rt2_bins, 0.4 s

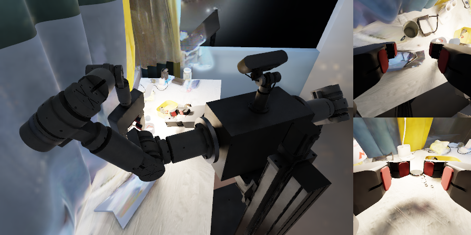R 551 172 89, 68 61 -41, 66 -75 -2, 7. L 324 421 221, 31 -2 -95, 60 -78 21, 106. Camera -431 449 981, 71 -25 -66, -33 -94 0

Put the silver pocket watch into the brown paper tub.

0 176 112 135 138 153 97 255 128 128 128 128 128 128 0
